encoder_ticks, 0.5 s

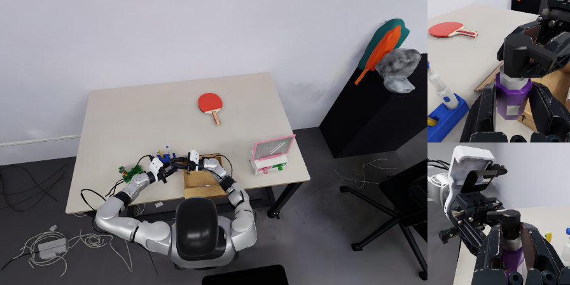R joints -51 -14 37 33 42 -2 46, 330 117 177, 12 99 10, 99 -12 1, 19. L joints -68 83 -95 -3 -86 -13 -25, 329 124 145, 59 -75 -31, -79 -62 1, 30. Camera -134 -40 1051, 54 -2 -84, -5 -100 -1
1469,1893,2464,2427,2527,2030,2568,19,1269,2996,965,2010,1067,1898,1763,30

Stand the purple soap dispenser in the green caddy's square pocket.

1492,1835,2451,2357,2545,2067,2576,25,1272,2996,966,2013,1069,1886,1758,0
